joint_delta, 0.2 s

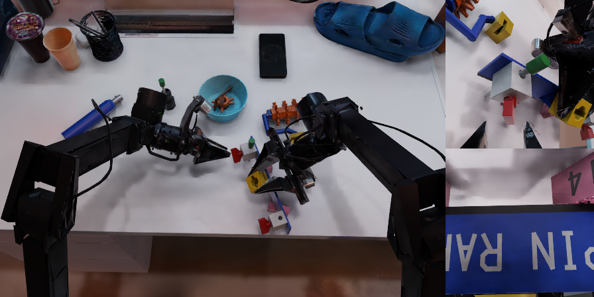R joints 18 123 94 -62 -53 86, 334 -36 77, -30 74 -61, -93 -37 0, 34. L joints -16 125 81 -15 64 9, 410 38 65, -2 -93 -37, -65 -27 71, 25. Camera 17 -3 843, 46 5 -89, 5 -100 -3

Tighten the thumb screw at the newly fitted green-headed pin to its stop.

R499503504495505500489 L499501500501504498501
